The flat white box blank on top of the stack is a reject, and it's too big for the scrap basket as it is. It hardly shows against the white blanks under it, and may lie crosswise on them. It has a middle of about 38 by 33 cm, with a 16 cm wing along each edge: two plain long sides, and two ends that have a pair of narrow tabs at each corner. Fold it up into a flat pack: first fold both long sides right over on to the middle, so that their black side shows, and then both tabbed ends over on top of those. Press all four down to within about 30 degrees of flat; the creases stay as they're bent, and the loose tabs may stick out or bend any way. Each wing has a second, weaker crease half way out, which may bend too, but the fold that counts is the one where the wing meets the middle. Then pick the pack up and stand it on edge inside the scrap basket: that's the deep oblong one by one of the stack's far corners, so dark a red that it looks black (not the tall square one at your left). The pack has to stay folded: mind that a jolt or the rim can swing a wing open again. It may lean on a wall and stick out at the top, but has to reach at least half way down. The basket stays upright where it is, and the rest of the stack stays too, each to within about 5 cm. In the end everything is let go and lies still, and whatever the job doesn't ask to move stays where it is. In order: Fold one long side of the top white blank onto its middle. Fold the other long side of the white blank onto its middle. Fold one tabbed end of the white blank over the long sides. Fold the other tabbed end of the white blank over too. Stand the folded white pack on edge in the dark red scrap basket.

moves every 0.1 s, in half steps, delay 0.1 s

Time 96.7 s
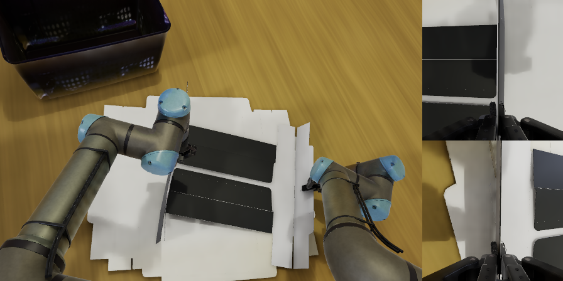C562 R626765343454588507412453512004 L511742354507600499401507514004

R498506500
R498506498
R498506498
R498504500
R498504500
R498504500
R498504498
R498502500
R498502500
R496492499498500498497
R496480499497500493497 L498500500
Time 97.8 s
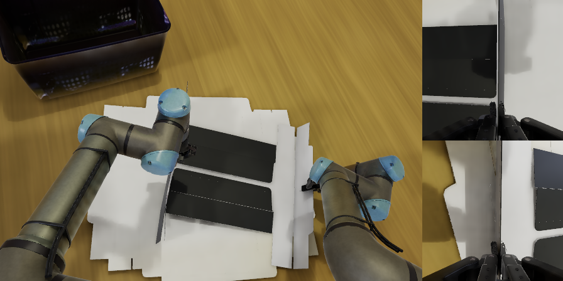C562 R626765343454589507412454512004 L511742354507600499401507514004

R494470499497500491497
R494468501500500490497 L498500502
R494470501500500490497 L496500501
R494470501500500490497 L495500503
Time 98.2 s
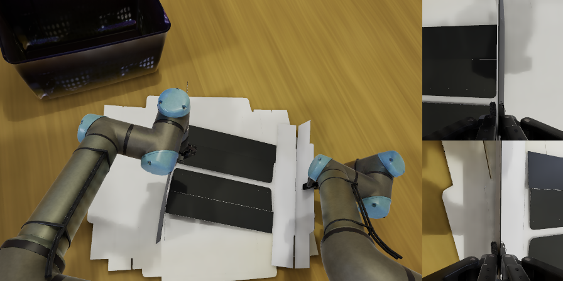C562 R625760343460591506410459512004 L511741354507600499401507514004

R489474502497500491497 L491500505
R483476505497500491497 L489500506502500502497
R479478507497500491497 L487500506
R483482505499500494497 L489500506
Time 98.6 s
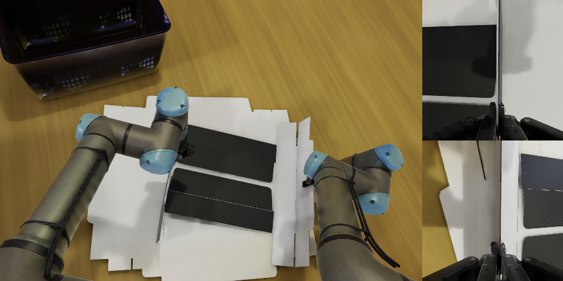C562 R623755344465593505407464513004 L510741355506600499401507514003

R483484505499500494497 L489500506
R481484505499500494497 L487500506
R477480506499500492497 L485500508
R479482507499500494497 L487502506
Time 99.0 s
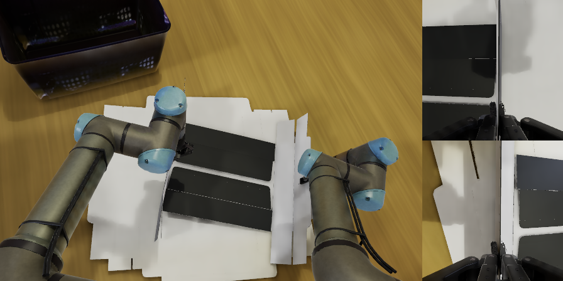C562 R620752345468595504406468513004 L508741355506600499401507514003

R476484508499500494497 L485500508
R476488508499502494497 L484500509
R474486510499502492497 L482500511
R474486510499500494497 L482502509500500502497
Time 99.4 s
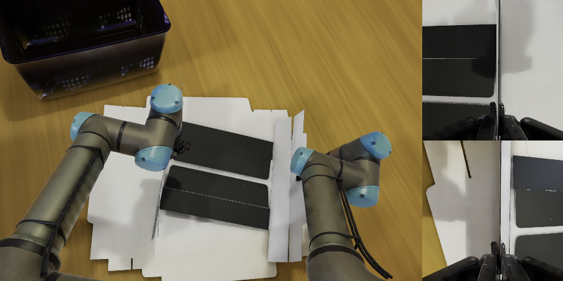C562 R615749347472596504405472513004 L506741357507600500401506514003

R479488507 L485502506
R479490507501500496497 L485502506
R476490508501500494497 L485500508
R472488509499500492497 L482500509
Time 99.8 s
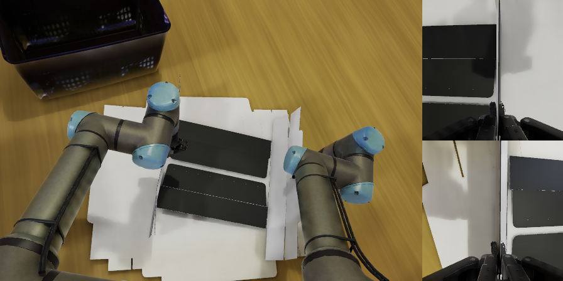C562 R610747348475597504404475513004 L503741358506600500401506514003

R472488509499500494497 L482502509
R476490508499500494497 L484502509
R476492508 L484502509500498502497
R474494508499500494497 L482502509
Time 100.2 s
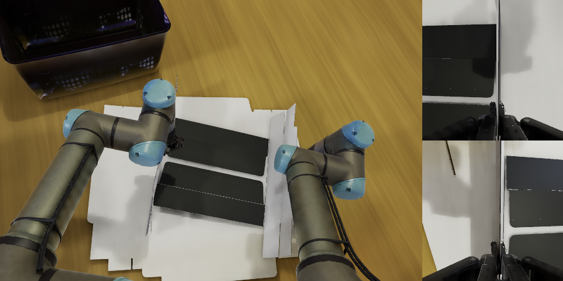C562 R605745350479598503403479513004 L501740360506600500401506514003

R472494509499500494497 L482502509
R470494509499500492497 L482502509
R474494510 L485502508
R472494509499500494497 L482504509
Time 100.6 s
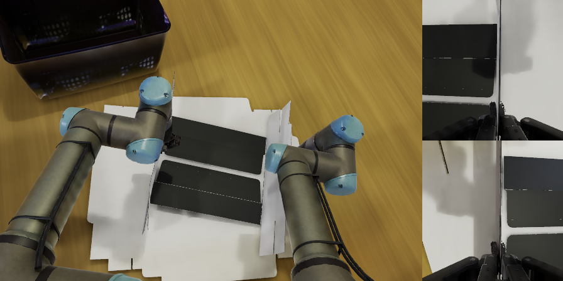C562 R600744352483599503402483513004 L498740361506600500401506513003

R474494510 L482504509
R470494511499500494497 L482504509
R472494509501502494497 L482502509500500502497
R474494510501502494497 L485502508
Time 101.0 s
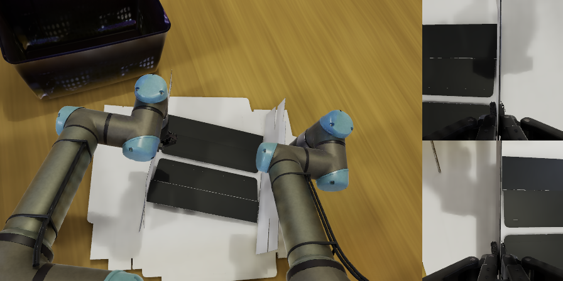C562 R596744353486599502402486513004 L496741362505600500401505513003

R478496508501500494497 L487504506
R478498508499500494497 L487506506
R479498507 L489506506
R483498505499500496497 L489504506
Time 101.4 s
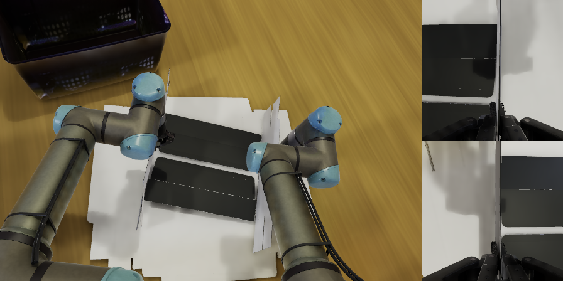C562 R591743355490599502402490514004 L494741363505600500401505514003

R485498506 L491504505
R485500506499500496497 L491504505
R487500504 L493504505
R489500504501500496497 L493504505
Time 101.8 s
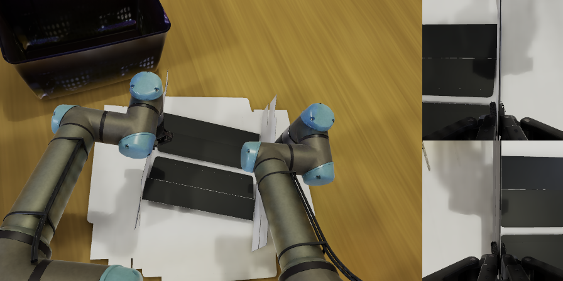C562 R588743356492600501401492514003 L493741364505600500401505514003

R491500505 L493504503
R489500504 L493504503500500502497
R491500503500500498497 L493504503
R491502503 L493504503
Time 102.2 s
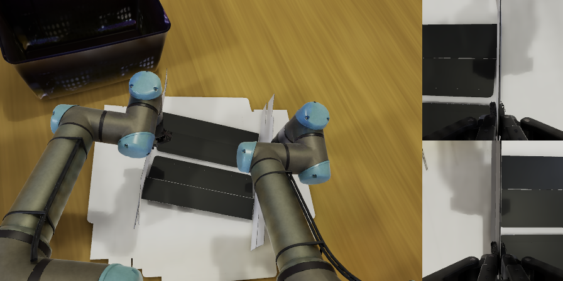C562 R586743356493600501401493514003 L492741364505600500401505514003

R493502503499500496497 L496504501
R494502501 L494504501
R494500501 L496504501
R494500501 L495504503
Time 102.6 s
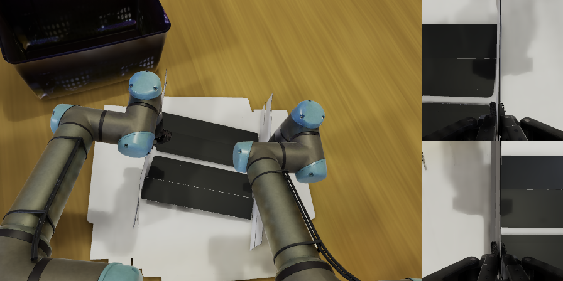C562 R585743357495600501401495514004 L491742365504600500401504514003

R496502501 L496504501
R495502503 L495502503
R495502503500500498497 L496502501
R493500503 L496502501
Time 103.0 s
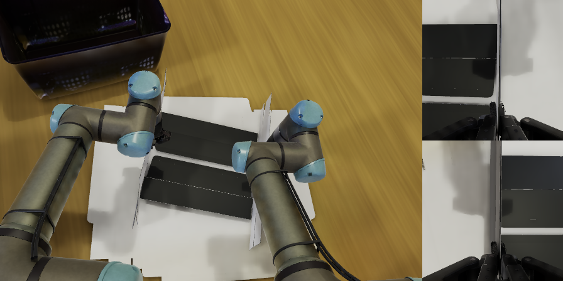C562 R584743357495600501401495514003 L491742365504600499401504514003

R496500501 L496502501
R496500501 L496502501
R496500501500500498497 L496502501
R494500501 L496502501
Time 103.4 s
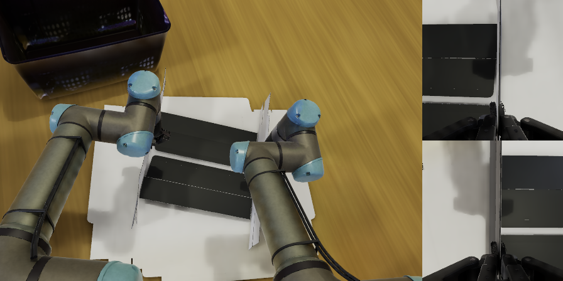C562 R583743357496600501401496514003 L491742365504600499401504514003

R496500501
hold
hold
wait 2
R500504500 L504500501500500498516
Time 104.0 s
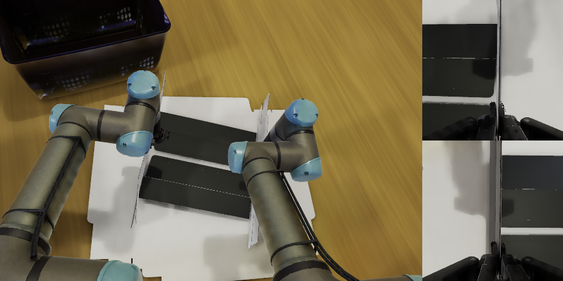C562 R582743357496600501401496513003 L490742365504600499401504514003

R500508500 L508498499499500496516
R496508501500500498514 L511496498499500494535
R494506501 L511496498497500491522
R492504501498500500511 L516502499498500489540
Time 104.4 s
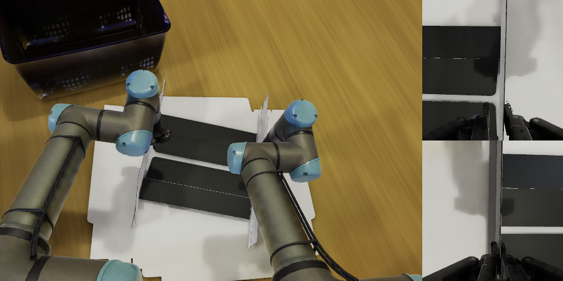C562 R582744358497600501401497513009 L491742365507600499401507513028

R494504499 L525510496498500486528
R494504501 L529516497499500484524
R496502501 L523516496498500486511
R498506502 L523514498498500486517
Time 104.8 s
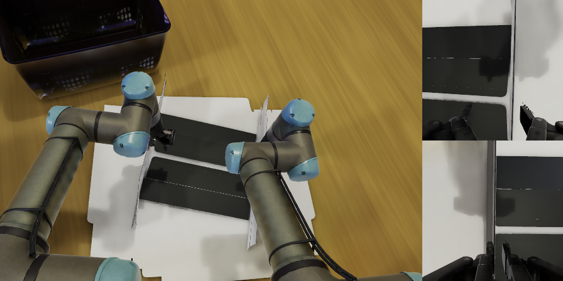C562 R581744358497600501401497513014 L496744365517599498402517513063

R500508500 L523516496498500486517
R500512500 L527518496497500483515
R500510498 L521516495498500488500
R500512500 L523514498497500483500
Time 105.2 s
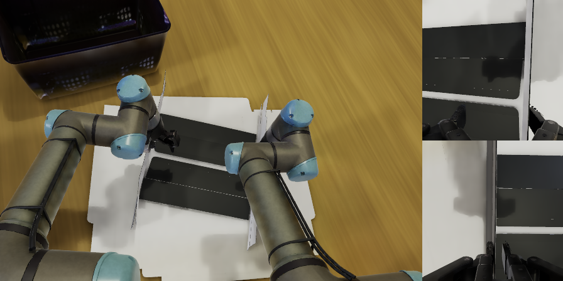C562 R581746358497600501401497513014 L500747364526597496404526513080

R500514500 L525514496497500479500
R500514498 L525512498497500479500
R500514498 L521516495497500481500
R500514498 L521520497497500483500
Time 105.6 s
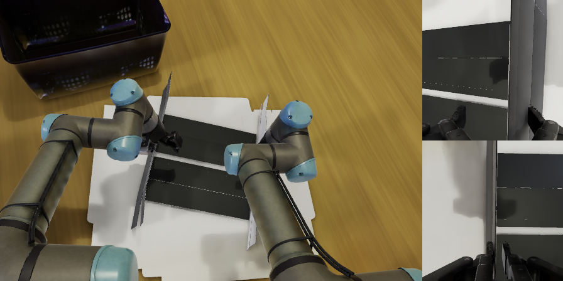C562 R581747358497600501401497513014 L504749363537593495408537512080

R500512500 L517518497498500486500
R500508498 L519518497500500490500
R500504498 L519520497500500490500
L517520497497502491500
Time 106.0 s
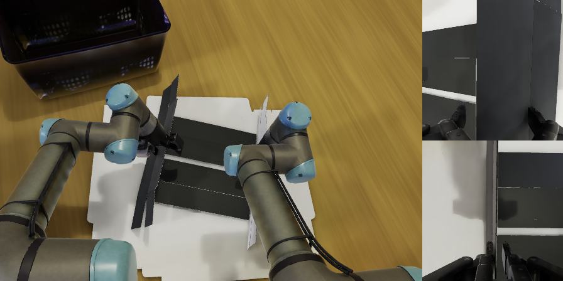C562 R581748358497600501401497513014 L507753363544590494411544512080

R500502500500500500495 L515518496
R500502500500500500495 L512516498
R500502500500500500495 L516516499
L514514498
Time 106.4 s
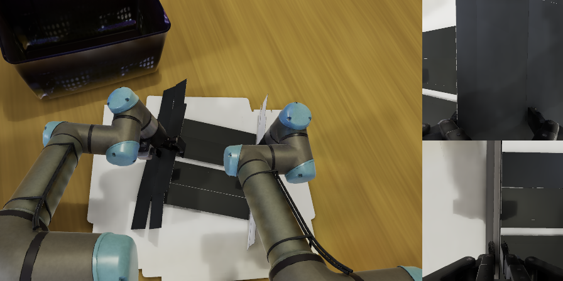C562 R581749358497600501401497513009 L510756363546588493412547512080

R500502500500500500495 L512514498
R500502500500500500495 L511514498
R500500500500500500495 L509514497
L507510497
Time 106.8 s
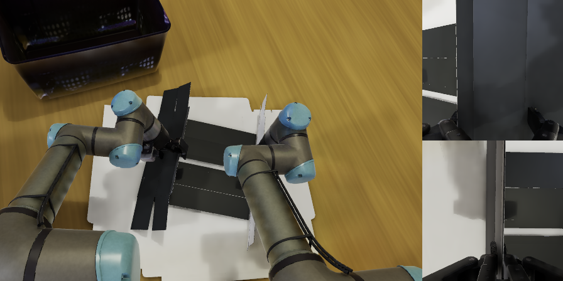C562 R581749358497600501401497513005 L512759363546588493412547512080

L507510497
L507510497
R500500500500500500490 L506510499
L506508499
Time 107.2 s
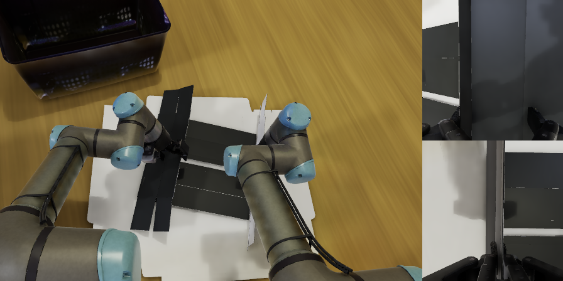C562 R581749358497600501401497514005 L513761362546588493412547512080

L506508499
L506508499
L504508499
L504506499
